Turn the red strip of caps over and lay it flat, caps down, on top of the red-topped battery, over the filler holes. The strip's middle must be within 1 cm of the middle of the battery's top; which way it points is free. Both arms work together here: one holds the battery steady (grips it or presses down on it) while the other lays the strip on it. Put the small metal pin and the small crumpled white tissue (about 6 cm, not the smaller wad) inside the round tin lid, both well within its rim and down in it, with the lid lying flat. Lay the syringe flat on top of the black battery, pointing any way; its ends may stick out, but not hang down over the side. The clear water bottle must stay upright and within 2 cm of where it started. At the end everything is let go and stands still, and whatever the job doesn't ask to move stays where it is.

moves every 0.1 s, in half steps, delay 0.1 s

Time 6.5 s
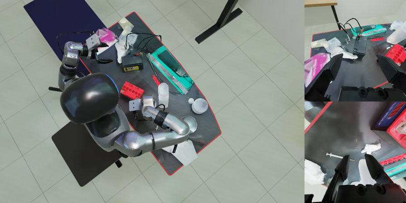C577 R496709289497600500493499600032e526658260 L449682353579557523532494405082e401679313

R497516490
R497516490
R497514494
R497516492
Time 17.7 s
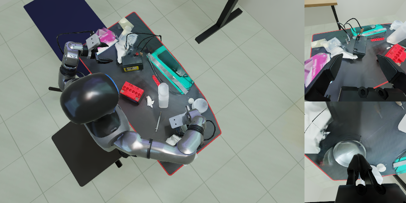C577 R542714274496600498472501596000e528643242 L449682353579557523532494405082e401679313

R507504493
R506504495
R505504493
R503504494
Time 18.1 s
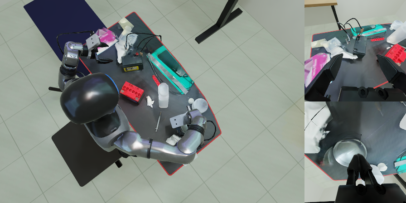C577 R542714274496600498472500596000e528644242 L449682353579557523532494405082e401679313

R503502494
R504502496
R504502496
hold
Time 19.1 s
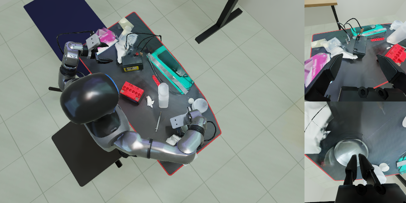C577 R542715274496600497475501597012e528644242 L449682353579557523532494405082e401679313

R480500504502516502500
R484498504502512500500
R484498504500510500500
R484500506500510500500
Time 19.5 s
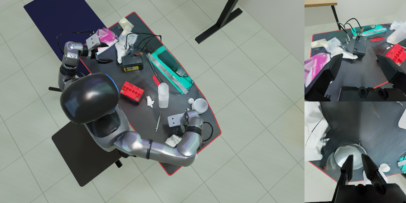C577 R540715274496600498483501599020e527643240 L449682353579557523532494405082e401679313

R486498505500510500500
R488498503502510500500
R488498503502510502500
R488498505502510502500
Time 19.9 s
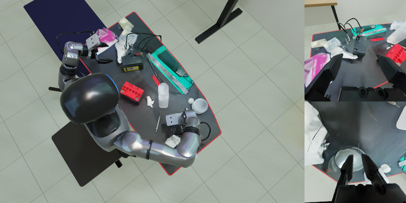C577 R538715274496600498489502599020e527643239 L449682353579557523532494405082e401679313

R486498505500508502500
R488498503500508500500
R492502503
R496504504
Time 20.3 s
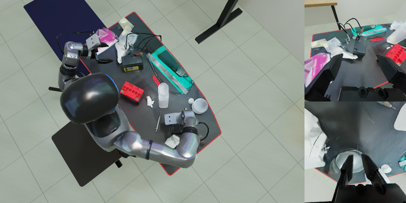C577 R536715274496600498493502600020e527643239 L449682353579557523532494405082e401679313

R496508504
R494510505
R496510502
R498506502
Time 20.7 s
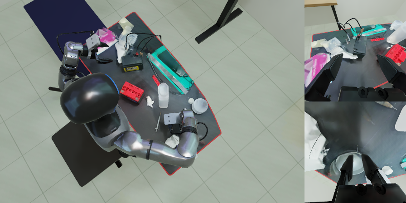C577 R535717274495600498494502600020e527644239 L449682353579557523532494405082e401679313

hold
hold
hold
hold
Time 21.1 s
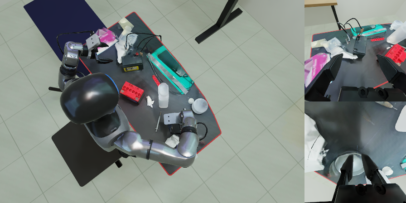C577 R535717274495600498495502600020e527644239 L449682353579557523532494405082e401679313

R500502502502498500492
R500504502502498500492
R500502500500498500483
R502500500500500500487
hold
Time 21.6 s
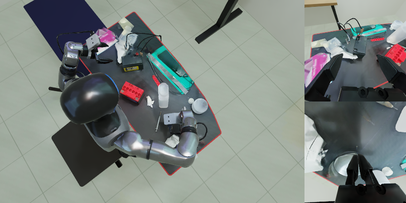C577 R535718274495600499494501600001e527644240 L449682353579557523532494405082e401679313

hold
hold
hold
R510474499
R520448498
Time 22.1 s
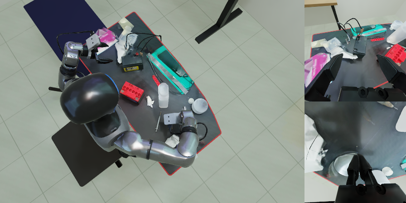C577 R535717274495600499494501600000e527644239 L449682353579557523532494405082e401679313

R516456500
R502478504
R498494502
R500496504
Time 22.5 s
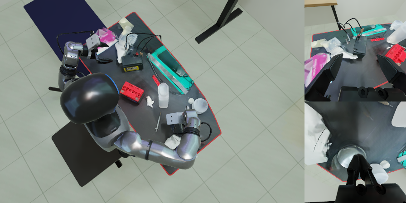C577 R538712274496600498493502600000e527642238 L449682353579557523532494405082e401679313

R500496504
R500496504
R500496504
R500496504
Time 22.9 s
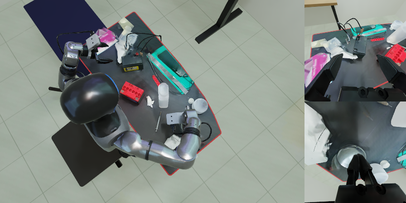C577 R538712274495600498494501600000e527642238 L449682353579557523532494405082e401679313

R500498502
hold
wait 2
R510504495
R521508490
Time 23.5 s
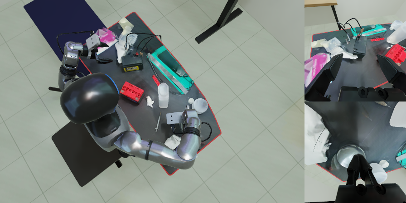C577 R538711274495600499494501600000e527642238 L449682353579557523532494405082e401679313

R529512485
R528516483
R528516483
R519512486
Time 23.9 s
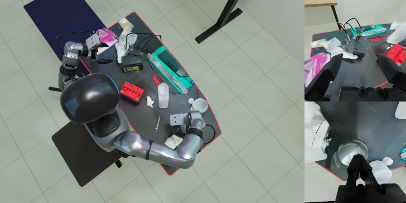C577 R542713273495600500495500600000e527643238 L449682353579557523532494405082e401679313

R513518489
R509526489
R509526489
R507518491
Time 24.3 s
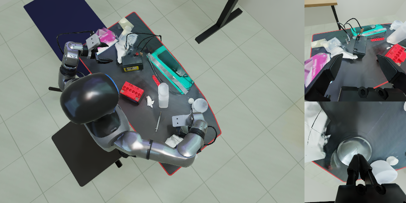C577 R545715272495600500495500600000e527644240 L449682353579557523532494405082e401679313

R503514494
R501510494498498500514
R501508492498498500514
R499506492496498498510
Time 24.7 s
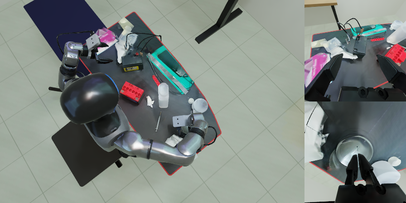C577 R545717272495600500494499600008e528645240 L449682353579557523532494405082e401679313

R499506492
R499506492
R499504494
R491462495500500500529
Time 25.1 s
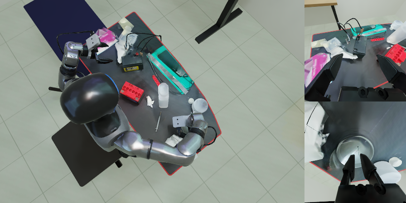C577 R545717271495600499494500600013e527645240 L449682353579557523532494405082e401679313

R484422498500500500529
R484434502500500502516
R483472508
R490496505
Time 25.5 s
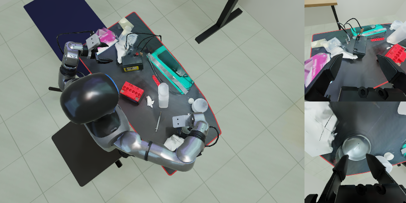C577 R544708270497600498494502600042e526641236 L449682353579557523532494405082e401679313

R495496509
R499496506
R499496506
R499496506
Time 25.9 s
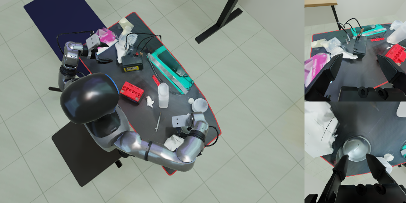C577 R544708270496600498494502600042e526640236 L449682353579557523532494405082e401679313

R500496504
hold
hold
hold
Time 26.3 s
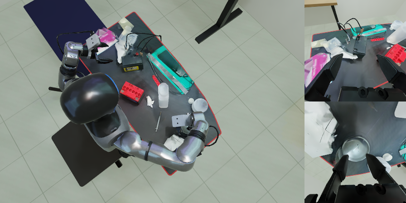C577 R544708271495600499494501600042e526641236 L449682353579557523532494405082e401679313

hold
R490504505504502504500e500502496
R463516516514506515500e499510490
R427528532527516529500e498520480
R396532545539528544500e495528470
R379522557547540551500e490530465
R373506559548550555500e488528459
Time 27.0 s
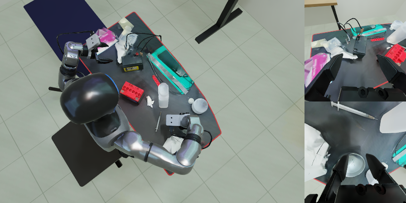C577 R530713275477596516508485599042e525644233 L449682353579557523532494405082e401679313

R381490554544558556500e483524455
R396478545536564553500e479520456
R415474533527564548500e478512458
R430474519516560541500e478506464
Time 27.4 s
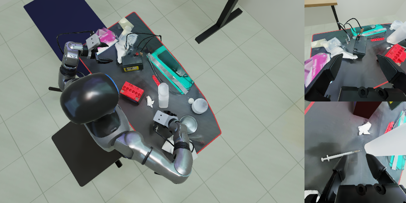C577 R510713283460577550550473582042e522649225 L449682353579557523532494405082e401679313

R444478508507552533500e481502470
R458484498502540524500e483498476
R472490497499524514500e490498485
R481494496499510508500e495498492
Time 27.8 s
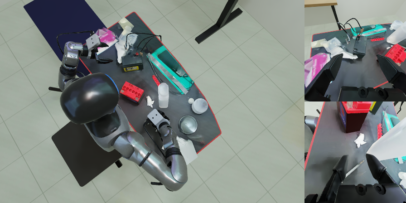C577 R501710284464567565576481562042e519650220 L449682353579557523532494405082e401679313

R487498495
R489502493
R489502493
R489502493
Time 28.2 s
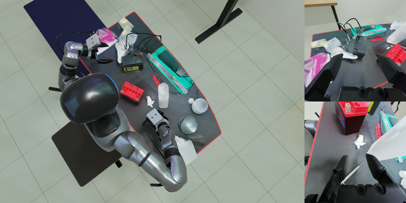C577 R501709284465566566578482559042e519649219 L449682353579557523532494405082e401679313

R491502495
R496502496
R498502496
hold
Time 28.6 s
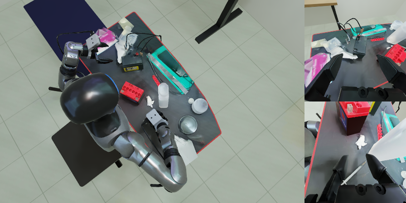C577 R500709284465566566579483559042e519650219 L449682353579557523532494405082e401679313

R496502504502504502500e500504500
R492502521505512506500e502518504
R488504537509526509500e505538508
R487504550509540513500e503554510
R489504551510548515500e497566510
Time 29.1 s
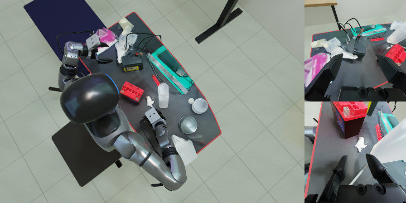C577 R497711288469563571585485550042e519654220 L449682353579557523532494405082e401679313

R490506543506552518500e489572509
R493506533502552516500e481572506
R496506521497548512500e476564502
R499502510497538508500e476552502
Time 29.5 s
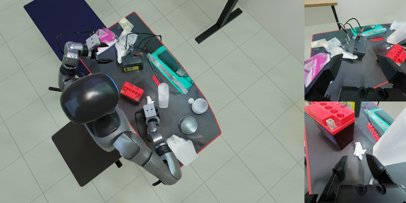C577 R494713294486559580598496521042e517666221 L449682353579557523532494405082e401679313

R500500504496524504500e482532500
R502496502498512502500e492514501
R500496504
R498496502
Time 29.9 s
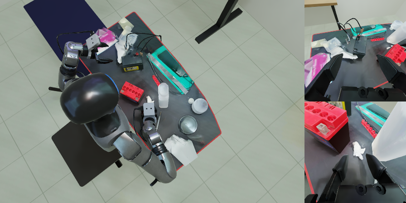C577 R494713295496560580600499506042e514672221 L449682353579557523532494405082e401679313

R496496502
R496496502
R496498502
hold
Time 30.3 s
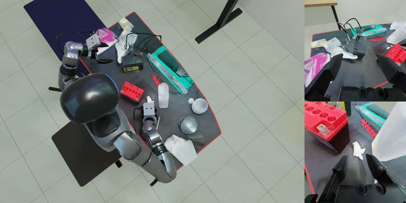C577 R494713295496560580600499506042e514673221 L449682353579557523532494405082e401679313

hold
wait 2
R499506510
R500514520500500498500
R504522524
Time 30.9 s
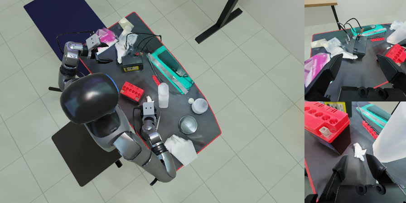C577 R493713297495559580600500506042e513674222 L449682353579557523532494405082e401679313

R506528521496504496500
R508526523498504496500
R508526523497504494500
R510520515497502494500
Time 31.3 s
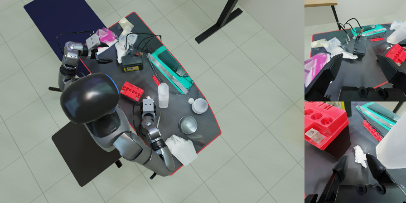C577 R493716301496560580600501505042e513679226 L449682353579557523532494405082e401679313

R509524507
R508528501
R504522502
R502516500
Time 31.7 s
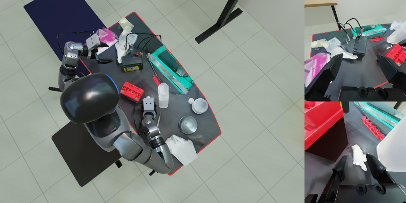C577 R494721303498561579600499504042e512681228 L449682353579557523532494405082e401679313

R500508502500500500460
R500504502500500500460
R502502500500500500473
R502502500500500498482
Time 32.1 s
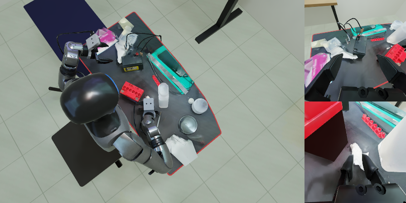C577 R494722303498561580600499503019e512681228 L449682353579557523532494405082e401679313

R502502500500500498482
R502502500500500498482
R505480485
R505460471
R504440461
R500436462
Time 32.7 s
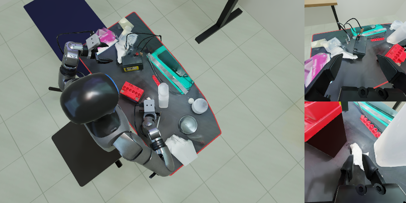C577 R496718299499561579600497504019e513678225 L449682353579557523532494405082e401679313

R498456478
R495478494
R496492502
hold
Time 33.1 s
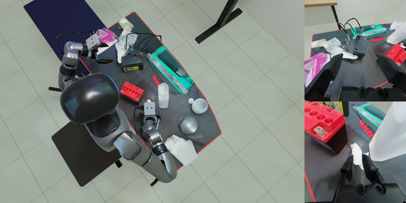C577 R496712295498561579600497504019e514672221 L449682353579557523532494405082e401679313

hold
hold
hold
hold
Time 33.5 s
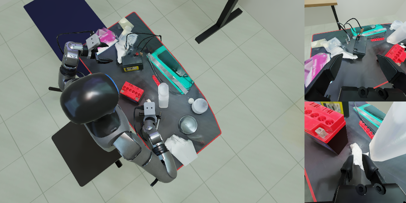C577 R496712296498560580600498504019e514672221 L449682353579557523532494405082e401679313

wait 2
R505502491498500502490e497494490
R518508476495502507490e491480473
R534510456491504511490e485460455
R542506443491500509490e481442448
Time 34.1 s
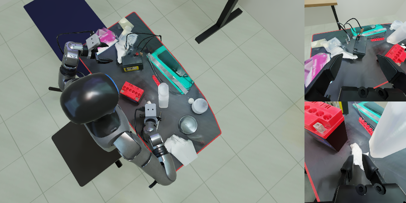C577 R497713292497563578600501503019e513669218 L449682353579557523532494405082e401679313

R540498440491494507490e483432453
R531488451492488505490e487438469
R523486471496488500490e494456484
R515488492502494498490e497480494
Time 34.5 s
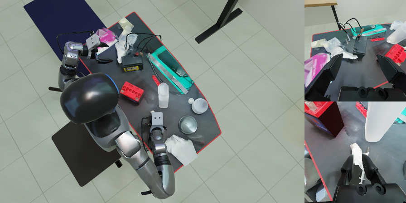C577 R502714280490569572599509506019e510659210 L449682353579557523532494405082e401679313

R510494501
R508500501
R508502499
R506502497
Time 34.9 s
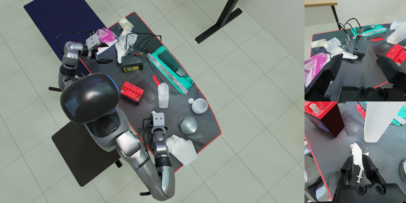C577 R502713280489568572599509507019e510657210 L449682353579557523532494405082e401679313

R506502499
R506502499
R504502500
hold
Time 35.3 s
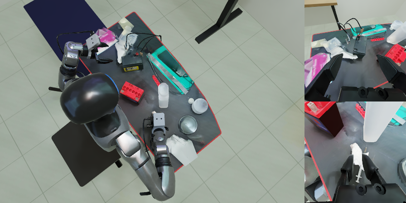C577 R503713280490568572599508507019e510657210 L449682353579557523532494405082e401679313

hold
R510500501e500500500
R538504502504506498490e498506498
R579506504507516493490e494514497
R614504498511524489490e487520493
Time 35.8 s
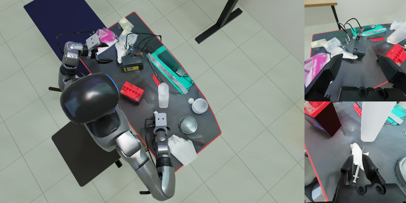C577 R507714280491568573600507505019e509658209 L449682353579557523532494405082e401679313

R637500484511528487490e485522493
R644496469511532487490e483520492
R636492458511532487490e483518494
R614490454509528489490e485516493
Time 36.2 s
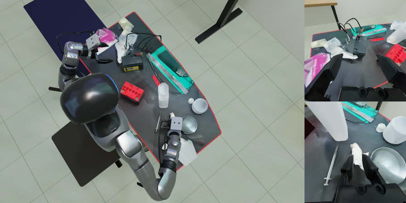C577 R528715277508563577599502489019e507662208 L449682353579557523532494405082e401679313

R579490462505518491490e489510495
R542490480501510494490e496504498
R519492492
R508494497
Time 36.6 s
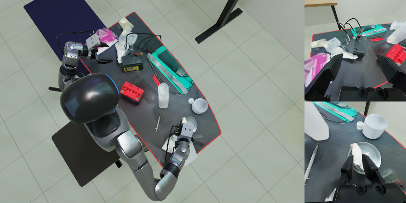C577 R540714272518561577598498479019e505664207 L449682353579557523532494405082e401679313

R506498497
R504498500
R504496500
R504496500
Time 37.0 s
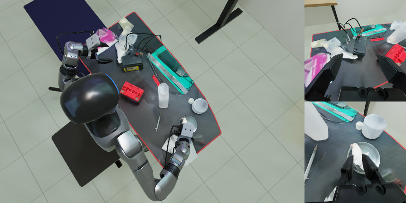C577 R540714271518561577598498478019e505664207 L449682353579557523532494405082e401679313

hold
hold
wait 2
R508508499
R518516500
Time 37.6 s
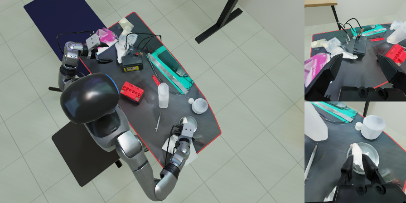C577 R541714272519561577598498478019e505664208 L449682353579557523532494405082e401679313

R524526500
R520526496
R510528495
R504528496
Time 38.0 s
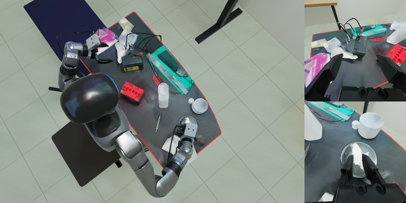C577 R544717272519561577597498478019e506667210 L449682353579557523532494405082e401679313

R500520500
R500512500
R500508500
R498506502502498500514
